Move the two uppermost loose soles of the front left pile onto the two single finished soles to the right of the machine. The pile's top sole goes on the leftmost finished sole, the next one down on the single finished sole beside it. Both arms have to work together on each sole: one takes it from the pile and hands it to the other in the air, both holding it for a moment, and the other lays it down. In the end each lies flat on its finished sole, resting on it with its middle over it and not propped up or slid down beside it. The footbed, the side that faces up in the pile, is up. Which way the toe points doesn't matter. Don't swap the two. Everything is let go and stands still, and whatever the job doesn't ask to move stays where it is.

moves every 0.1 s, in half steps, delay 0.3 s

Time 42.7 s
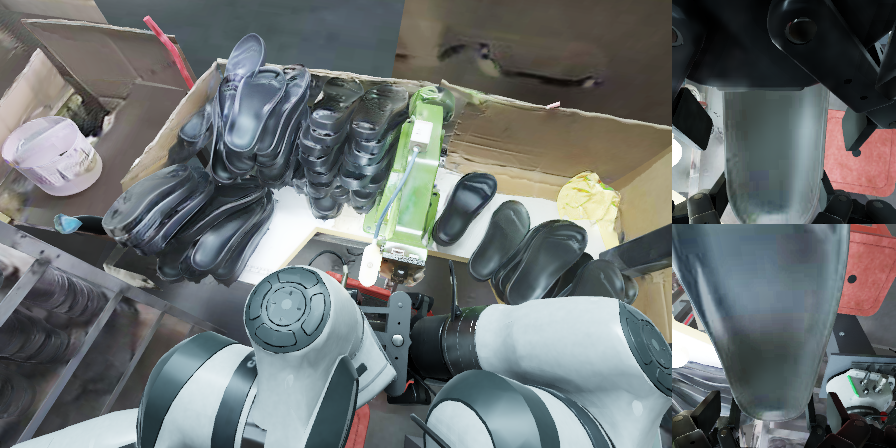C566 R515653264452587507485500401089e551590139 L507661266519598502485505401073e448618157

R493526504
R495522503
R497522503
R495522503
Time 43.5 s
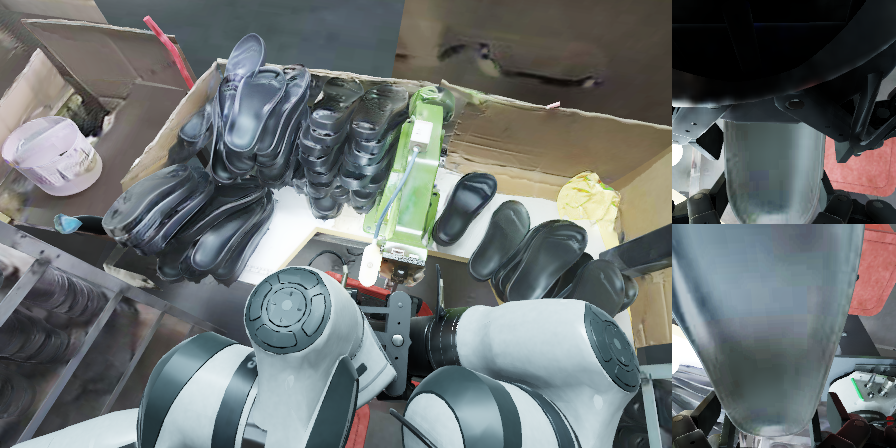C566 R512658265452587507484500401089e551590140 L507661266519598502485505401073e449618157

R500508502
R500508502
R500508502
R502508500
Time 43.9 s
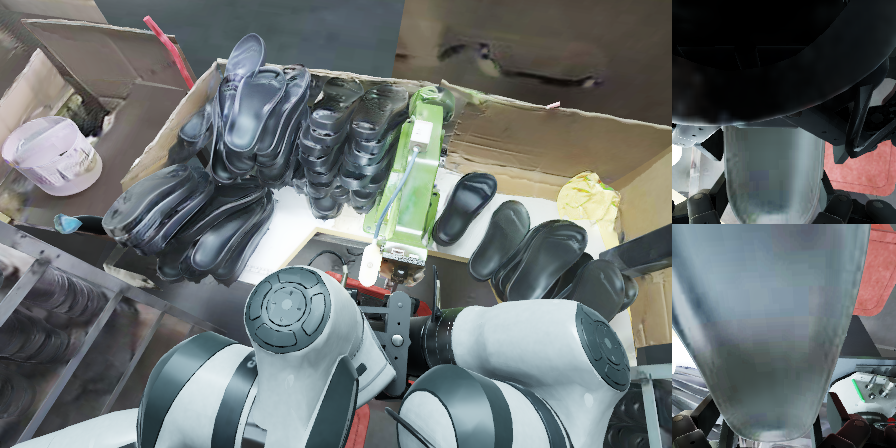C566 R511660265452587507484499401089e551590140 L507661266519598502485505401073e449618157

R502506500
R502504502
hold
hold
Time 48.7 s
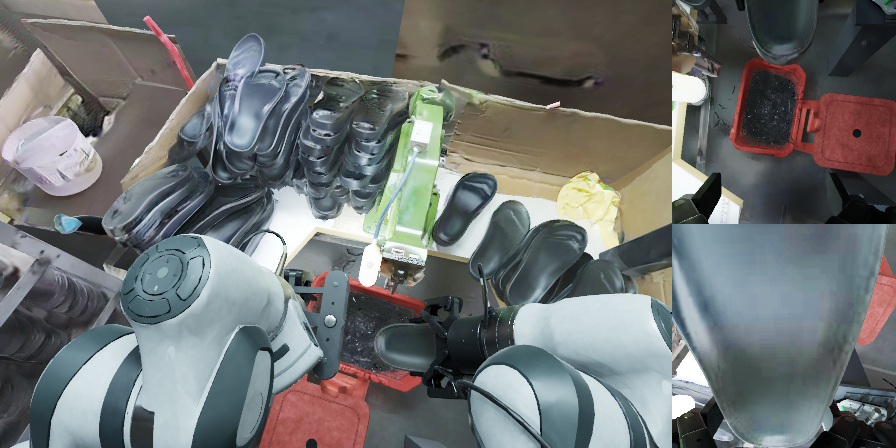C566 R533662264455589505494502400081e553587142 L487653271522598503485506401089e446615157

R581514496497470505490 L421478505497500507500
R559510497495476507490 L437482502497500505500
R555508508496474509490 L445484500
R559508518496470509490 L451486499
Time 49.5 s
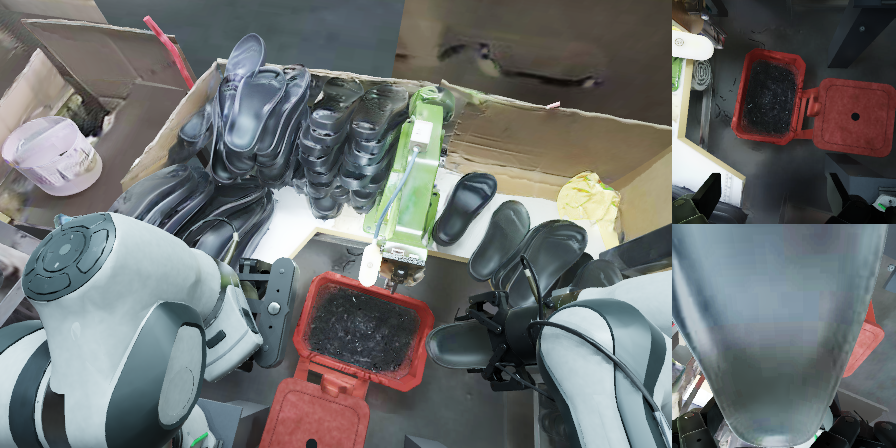C566 R554666265457590498511503401081e553579153 L473649273522598502485506401089e445612158

R558522559499464506490 L482492492
R543518548497472507490 L482492492
R539520557496472509490 L482492492
R537522565498470509490 L486492493
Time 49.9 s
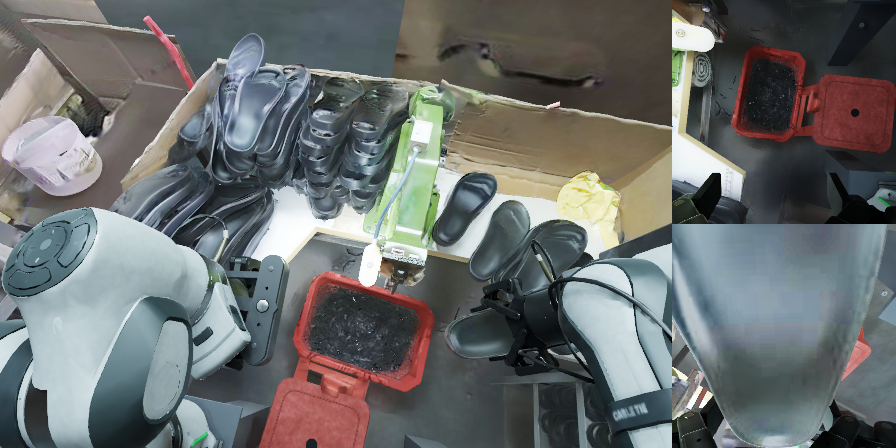C566 R563667269458590492522502403081e557572165 L470648274522598502485506401089e445611159

R542524577498466509490 L493492495
R530520561498472509490 L498492498
R528526563498472509490 L500494500
R530532569497472507490
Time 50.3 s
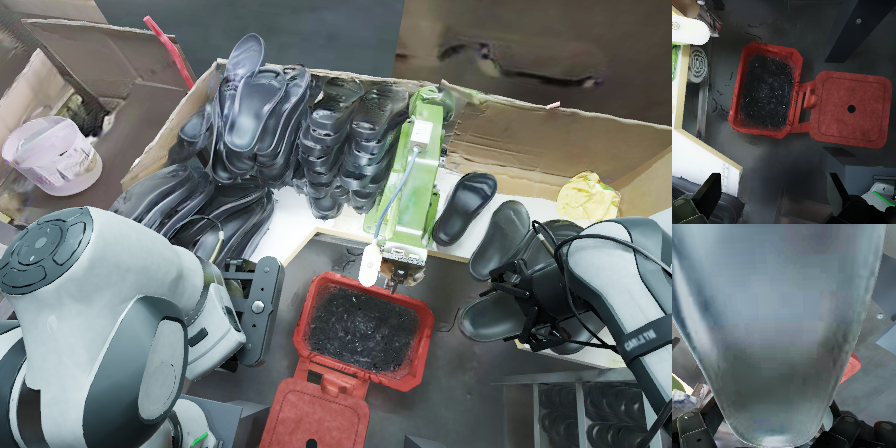C566 R571670278460590486536501407081e566566181 L467648273520598501485504401089e445611159

R533536577497468505490
R524528560497474505490
R522534563497476507490
R527540566497474507490
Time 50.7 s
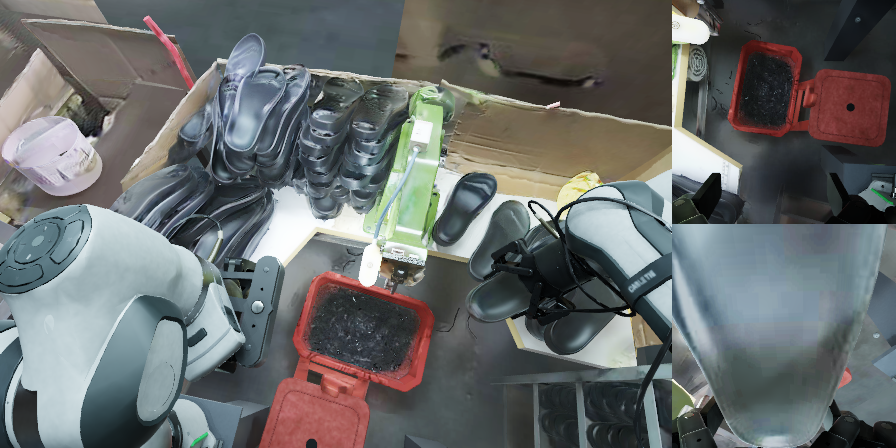C566 R577673288461590481546501411081e575564195 L467647273519598501485504401089e446611159

R533546573497472505490
R523536556497478505490
R521542559497480505490
R524548560497478505490
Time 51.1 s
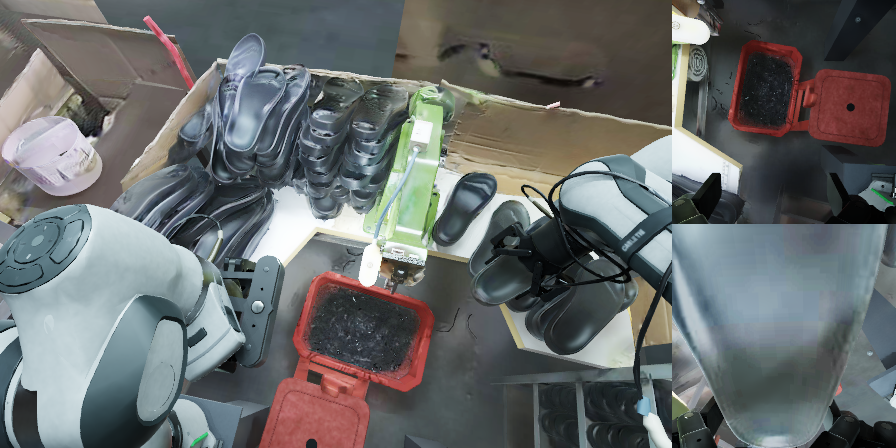C566 R582678297464590476555500416081e583565207 L467647273519598501485504401089e446611159

R529552567497476505490
R518542551497480505490
R518548553495482505490
R520554555495482503490
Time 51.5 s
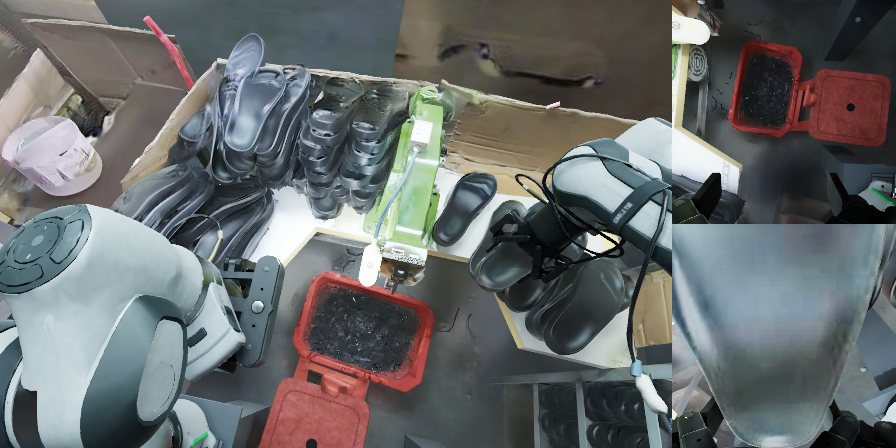C566 R586683305466590473561499420081e590568218 L467647273519598501485504401089e446611159

R524560560495480503490
R512548546495484503490
R514552544495484503490
R515552542492484502490
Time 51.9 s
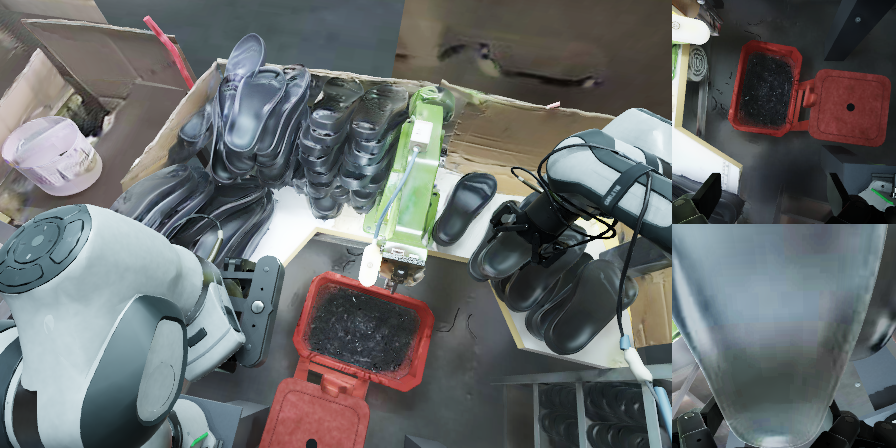C566 R592690313468590470566498424081e597574228 L467647273519598501485504401089e446611159

R517550539492486502490
R514546536492486502490
R509534523492488502490
R505528515492488502490
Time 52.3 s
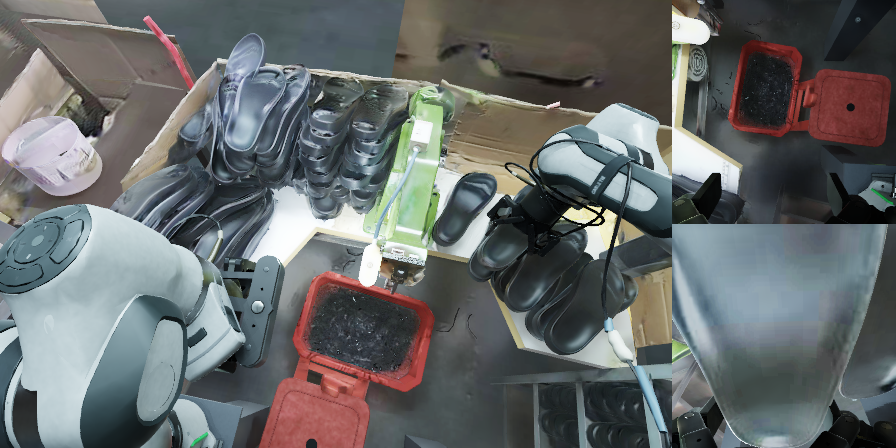C566 R596698322471590467569496428081e602581238 L467647273519598501485504401089e446611159

R504520509492490502490
R503516505492490502490
R503514503492490502490
R500514502492490502490
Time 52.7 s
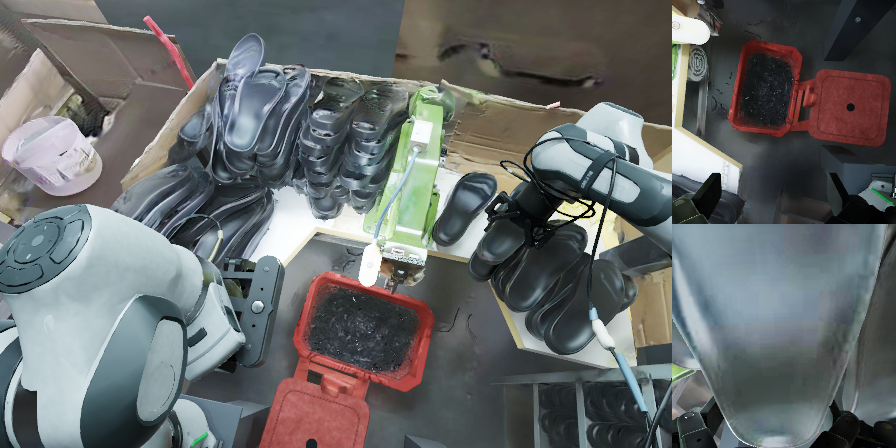C566 R598704327472590466571496430081e605587244 L467647273519598501485504401089e446611159

R500514500492490502490
R500514498494490501490
R500514498494492501490
R497508495494492501490
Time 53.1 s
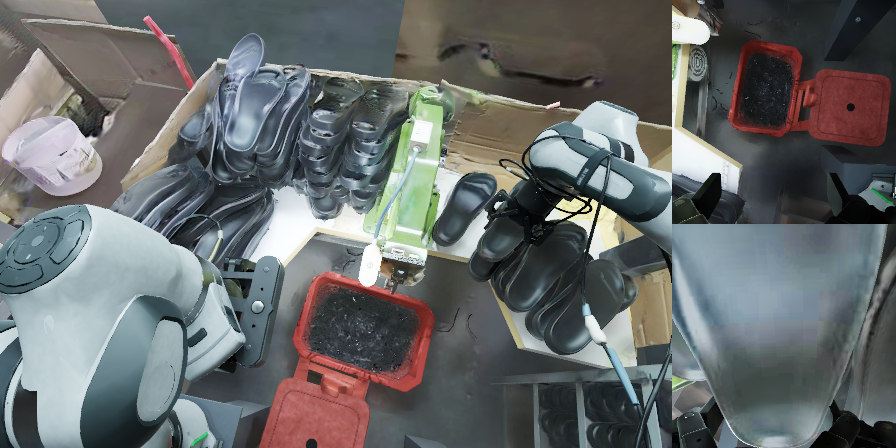C566 R600707329473590465572495430081e606591247 L467647273519598501485504401089e446611159

R496504491494492501490
R493500489494492501490
R493498487494492501490
R493498487494492501490
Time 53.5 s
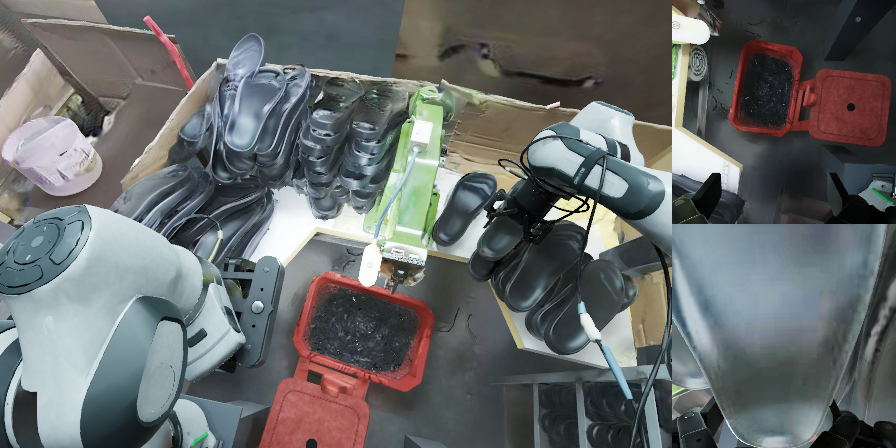C566 R601709331473590465572494431081e607593249 L467647273519598501485504401089e446611159

R493498485494492501490
R493500489494492501490
R494500493497494503490
hold
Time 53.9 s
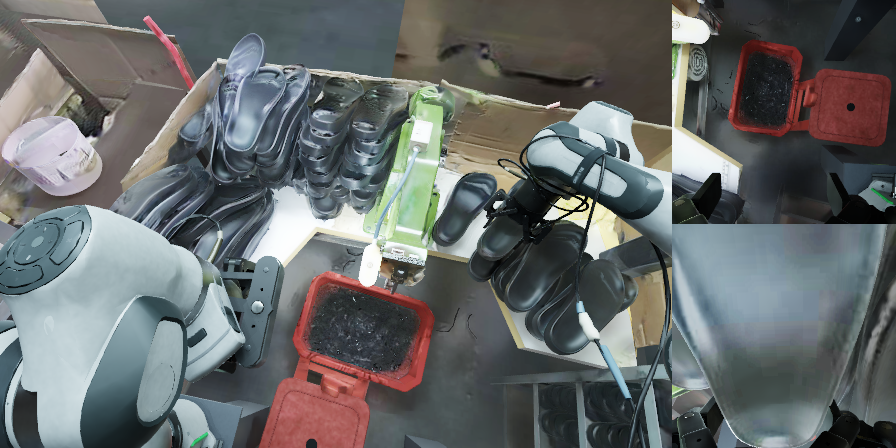C566 R601709330473589464572494431081e606593249 L467647273519598501485504401089e446611159

hold
hold
hold
hold
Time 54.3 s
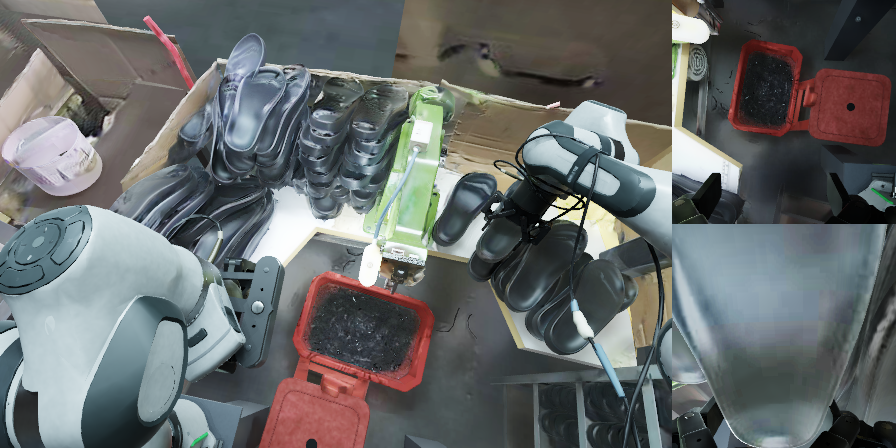C566 R600709329474588461575493434081e605593250 L467647273519598501485504401089e446611159

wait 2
R498512500
R498526498
R498544500
R498560502
R501568506
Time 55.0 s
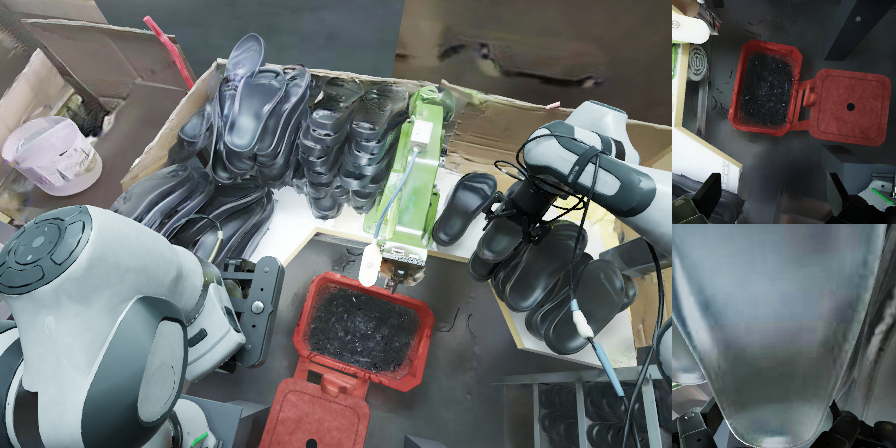C566 R600709329474588461575493434081e606594250 L467647273519598501485504401089e446611159

R502566508
R502552508
R504542509505500497490
R504534509505500495490
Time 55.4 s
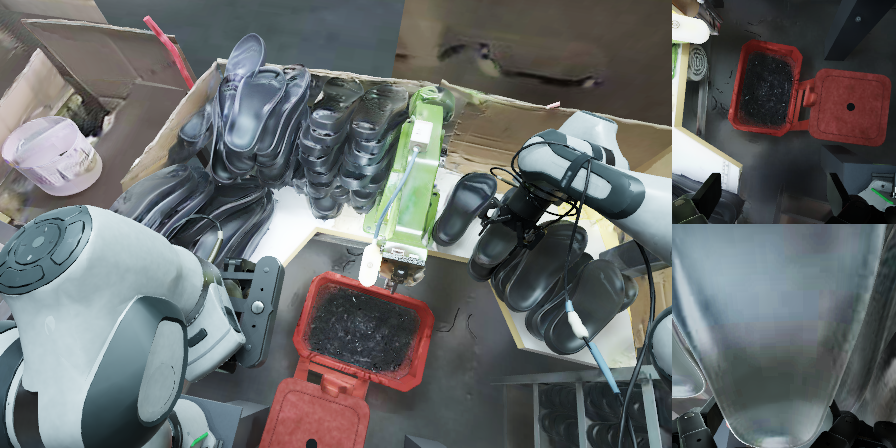C566 R600715328473587460575493434081e607596252 L467647273519598501485504401089e446611159

R504528509505498495490
R504526509505498495490
R506526509505498495490
R506526509505498495490
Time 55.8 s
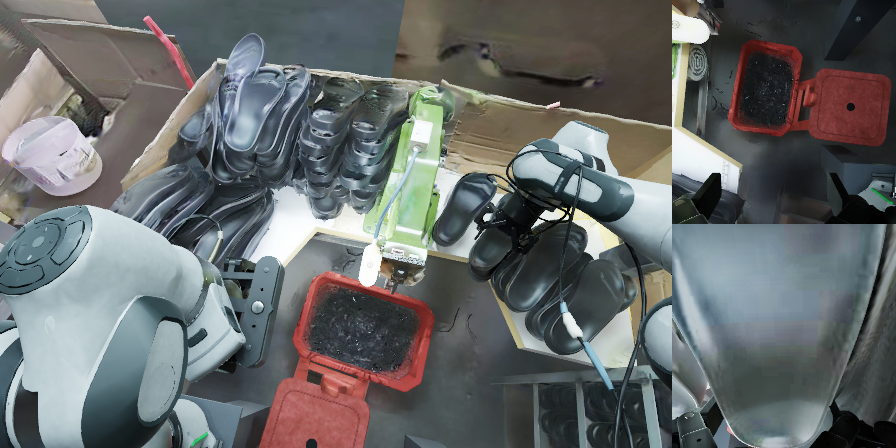C566 R599722328471587460574494433081e608600254 L467647273519598501485504401089e446611159

R508526508505498495490
R506526509505498495490
R506520509505498495490
R506516509505500495490
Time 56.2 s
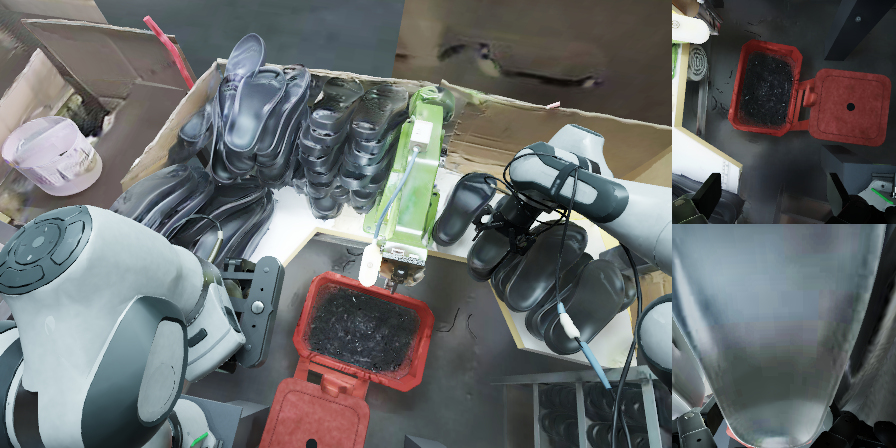C566 R599725328471587460574494433081e608601255 L467647273519598501485504401089e446611159

R506512509505500495490
R506508509505500495490
R506508509503498495490
R506508507503498495490
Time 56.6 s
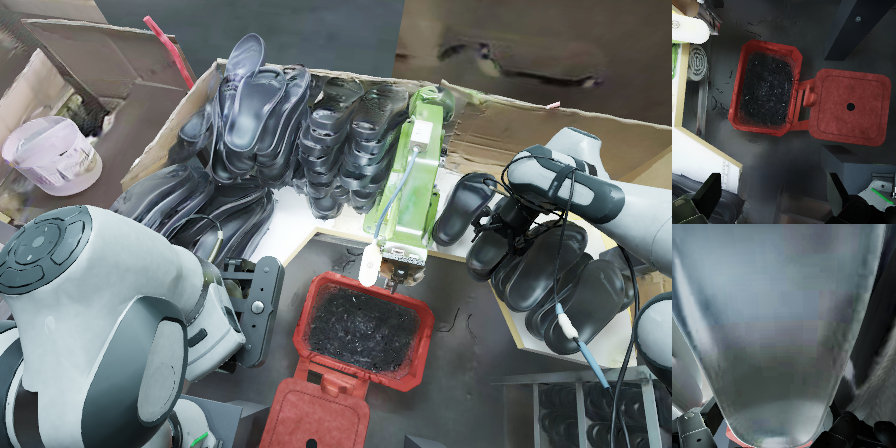C566 R599727328471587460574494433081e608602255 L467647273519598501485504401089e446611159

R505508505
R503506503
R502504502
hold
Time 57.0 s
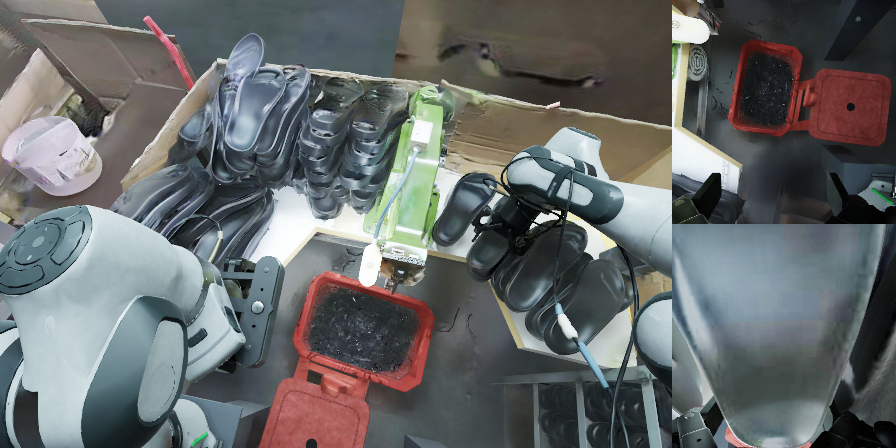C566 R600727329473588461574493434081e608602255 L467647273519598501485504401089e446611159

hold
R500500500500502500514
R500498500500502500509
R498498498500502500509
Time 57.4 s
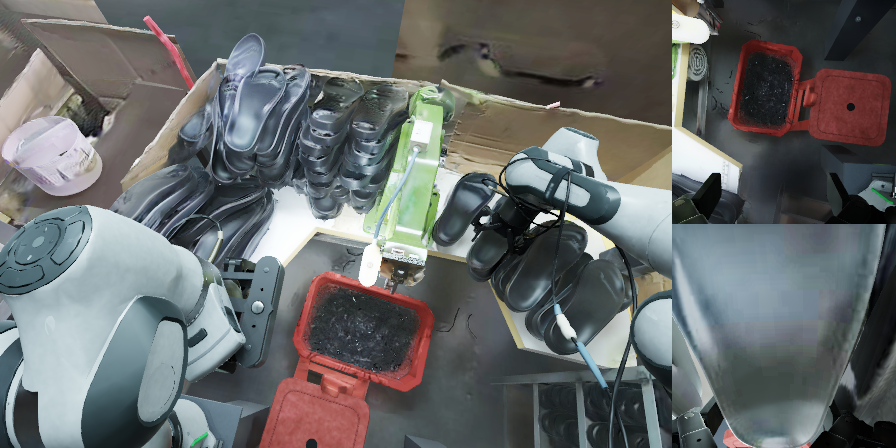C566 R600728329474588461575493434081e607602256 L467647273519598501485504401089e446611159

hold
hold
hold
hold
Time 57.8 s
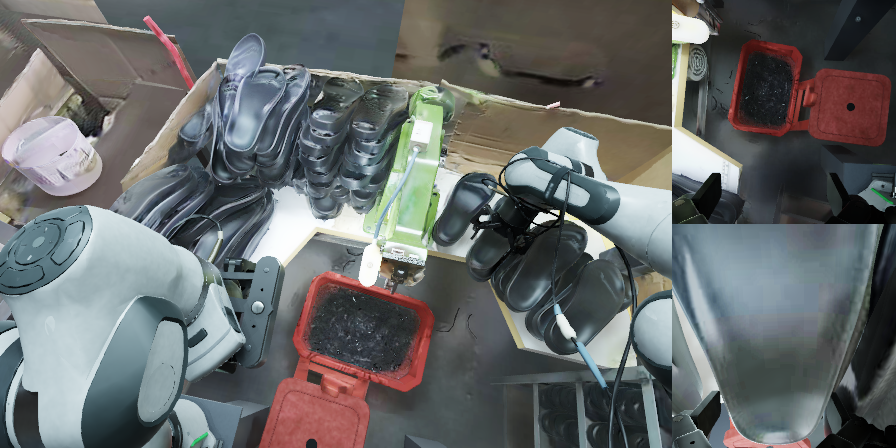C566 R600728329474588461575493434089e607602256 L467647273519598501485504401089e446611159

hold
hold
hold
hold
hold
